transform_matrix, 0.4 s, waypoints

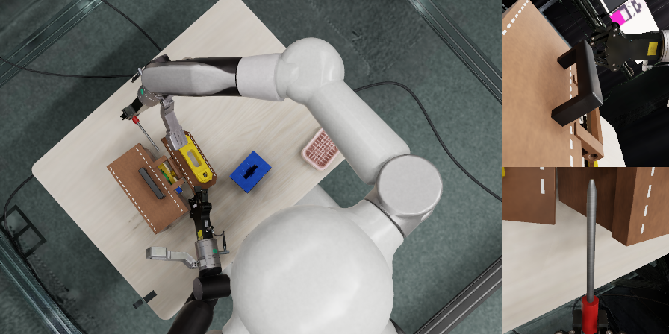R 552 60 147, 19 48 -86, 9 86 50, 14. L 292 72 123, 83 -50 -23, -10 -55 83, 5. Camera 182 -22 1421, 5 -4 -100, -67 -74 0
right matrix: -0.977 0.085 0.194 0.552 0.170 0.860 0.480 0.060 -0.126 0.503 -0.855 0.147; gripper: 0.014
left matrix: 0.543 -0.100 0.834 0.292 0.666 -0.553 -0.500 0.072 0.511 0.827 -0.234 0.123; gripper: 0.005

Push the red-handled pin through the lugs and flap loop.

right matrix: -0.977 0.086 0.193 0.552 0.171 0.860 0.480 0.059 -0.125 0.502 -0.856 0.146; gripper: 0.000
left matrix: 0.494 -0.060 0.868 0.292 0.706 -0.556 -0.440 0.074 0.508 0.829 -0.232 0.123; gripper: 0.000
